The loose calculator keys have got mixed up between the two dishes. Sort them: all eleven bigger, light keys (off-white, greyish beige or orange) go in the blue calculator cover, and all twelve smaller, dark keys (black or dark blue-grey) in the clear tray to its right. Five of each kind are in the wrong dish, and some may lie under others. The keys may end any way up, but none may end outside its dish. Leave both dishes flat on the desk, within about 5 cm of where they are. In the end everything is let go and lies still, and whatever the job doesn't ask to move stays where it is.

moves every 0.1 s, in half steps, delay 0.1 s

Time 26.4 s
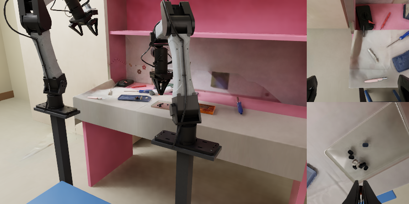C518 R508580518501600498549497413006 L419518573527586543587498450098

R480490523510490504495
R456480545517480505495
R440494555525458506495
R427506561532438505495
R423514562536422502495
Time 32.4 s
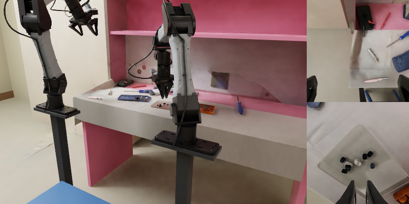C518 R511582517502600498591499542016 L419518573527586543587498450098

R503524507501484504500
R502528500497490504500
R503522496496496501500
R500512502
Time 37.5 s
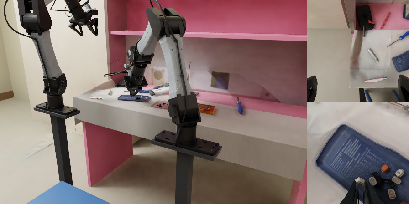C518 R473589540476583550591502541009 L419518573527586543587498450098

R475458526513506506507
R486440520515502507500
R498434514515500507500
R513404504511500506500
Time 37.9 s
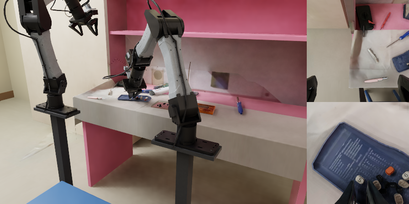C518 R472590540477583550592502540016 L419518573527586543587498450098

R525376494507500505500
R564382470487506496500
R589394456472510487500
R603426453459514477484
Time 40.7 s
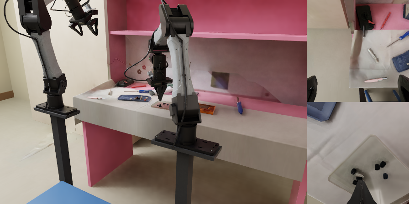C518 R507588518501600499595499533000 L419518573527586543587498450098

R500526498498484500500
R500520498500490500500
R500516500
R500510500
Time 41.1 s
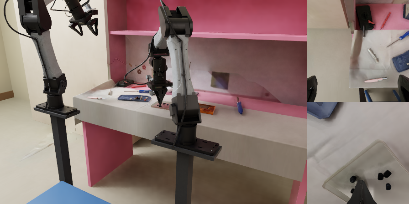C518 R507591518501600499592499539000 L419518573527586543587498450098

R500510498
R502510498
R502510500
R503510507502500500500
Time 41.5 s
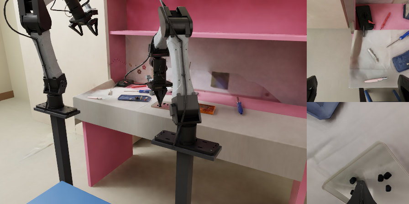C518 R507591519501600499592499539000 L419518573527586543587498450098

R505508509504500501500
R504502513506500501500
R505502517506500501500
R505502517506502501500
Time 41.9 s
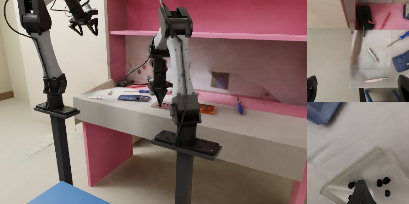C518 R507592520500600500592500540000 L419518573527586543587498450098

R505502517508502501500
R506502515506500501500
R506502511
R504482511508500499500
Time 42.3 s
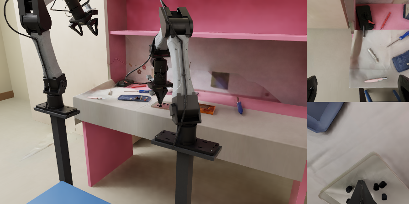C518 R507592522499600503592500539000 L419518573527586543587498450098

R502462512514500500500
R506438515514528498500
R509416518512556498500
R499412518512578498518
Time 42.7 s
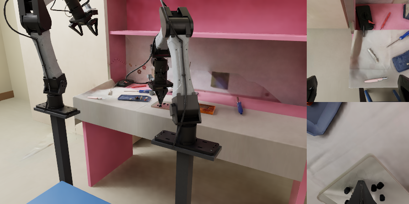C518 R508591520500600501595500532000 L419518573527586543587498450098

R485414526518590501518
R486424522518598501512
R487428514514602500500
R490426510514600500500
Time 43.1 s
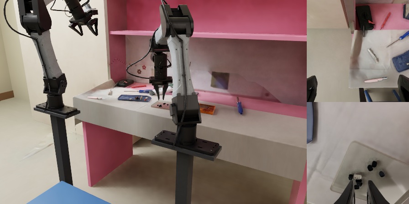C518 R508585520502600499599498487018 L419518573527586543587498450098

R492426511516598501500
R498468510510568502500
R502508512504540503500
R502518511503520505500
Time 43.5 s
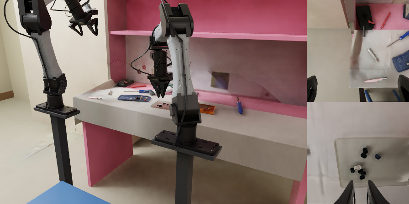C518 R508583519503600498588497453018 L419518573527586543587498450098

R501524508501510504500
R502520500498506502500
R500512500
R500506500
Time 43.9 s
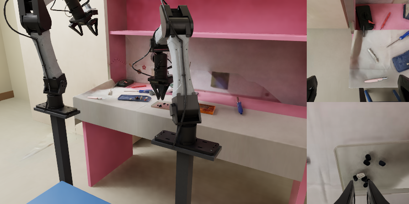C518 R508586520501600498587498451018 L419518573527586543587498450098

hold
hold
hold
R502510498500496500500
R503520496500488500500
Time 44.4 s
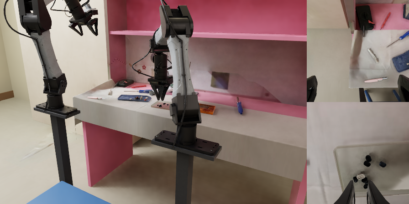C518 R508587520501600499587499451018 L419518573527586543587498450098

R503526496498486500500
R503526496498486500500
R502522498500490500500
R502518498500494500500
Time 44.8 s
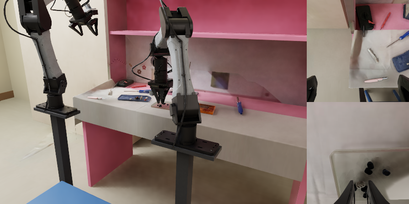C518 R508592520501600498589499455018 L419518573527586543587498450098

R502514498
R503512496
R503510496498498500483
R503510496498498500483
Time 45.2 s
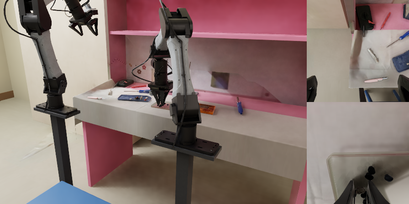C518 R507593520500600499590500456010 L419518573527586543587498450098

R503510494496498497492
R503510494496498497492
R504496499500498498492
R502484500504498499492
R501466504510498500491
R500450510516498501491
R493416505514498498491
R486384502515498494491
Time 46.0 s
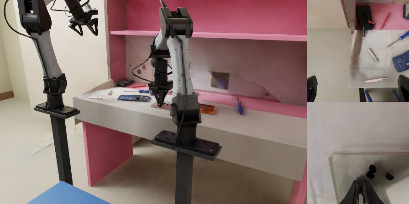C518 R507591519499600499590500456010 L419518573527586543587498450098

R483376503515500492491
R479378515521500495491
R484396511519500497491
R488412508517500497491
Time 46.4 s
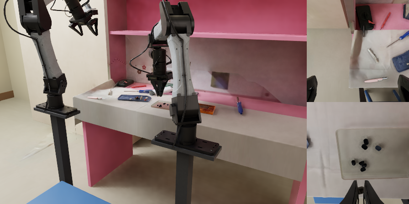C518 R506579516502600498590497456010 L419518573527586543587498450098

R494466511510500500491
R500514514503498505491
R500520510
R500522502
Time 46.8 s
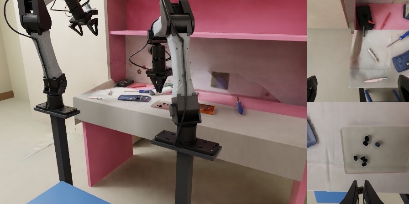C518 R506578517501600499589499455010 L419518573527586543587498450098

R500512498
hold
hold
hold
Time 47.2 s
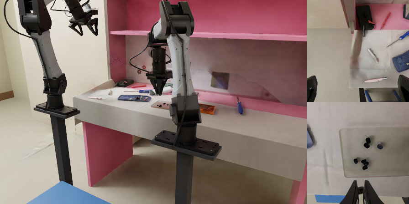C518 R506580517501600498590498456010 L419518573527586543587498450098

R476488522510488504491
R450478544519482507491
R424474556536468512491
R402470565550454517491
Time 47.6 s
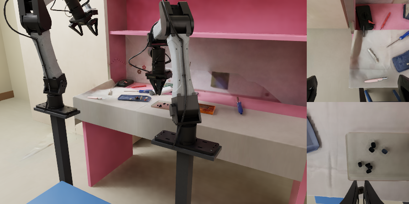C518 R502580523498600507592505461010 L419518573527586543587498450098

R390472563560440514491
R391472555567434511491
R397492558565436501491
R407518555559442490491
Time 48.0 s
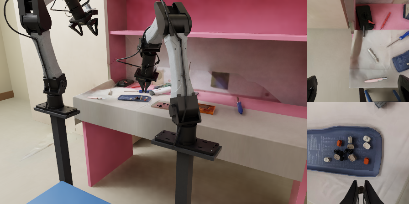C518 R484581538482589542598522496010 L419518573527586543587498450098

R424536542545456485491
R438556530531466483491
R455548525516484489491
R460520532513494496491
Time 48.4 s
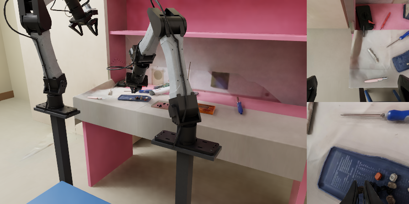C518 R473588545475579557597517520010 L419518573527586543587498450098

R469482527512500502514
R473452526513500504508
R484436520515498505505 L506496487504500501460
R496432511515496505500 L513494474508500501460
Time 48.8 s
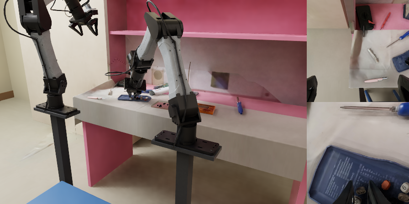C518 R472590546475579557597516520018 L419518573527586543586498450078

R501398508515496505500 L530512465505504505460
R503360505515496507500 L541530462502504511467
R533360473507506507500 L565572462490510521479
R557366453503512509500 L581600463481514531494
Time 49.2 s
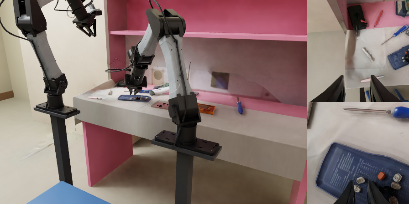C518 R475582543476580555597515521018 L428522566528586542581502442027

R593376429499524504500 L585610452477520539500
R619400407492534501500 L585612443476526545500
R629412398488540498500 L596594437480532537500
R629416396486546498500 L606578435479536529500
